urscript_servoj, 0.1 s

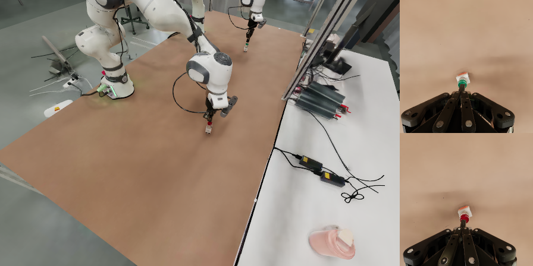R joints -3 29 1 -104 1 131 3, 639 -536 101, -3 0 -100, -7 -100 0, 0. L joints -6 13 -4 -131 3 143 -7, 528 454 96, 0 0 -100, -6 -100 0, 0. Camera 828 -1097 772, -23 55 -80, 88 47 6
servoj([-0.0444, 0.5046, 0.0147, -1.8224, 0.0090, 2.2869, 0.0508]) # right
rq_move(255) # right
servoj([-0.0974, 0.2276, -0.0664, -2.2834, 0.0600, 2.4984, -0.1213]) # left
rq_move(255) # left

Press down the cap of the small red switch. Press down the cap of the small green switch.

servoj([-0.0452, 0.5295, 0.0143, -1.8270, 0.0085, 2.3377, 0.0489]) # right
servoj([-0.0968, 0.2735, -0.0617, -2.2700, 0.0674, 2.5263, -0.1254]) # left
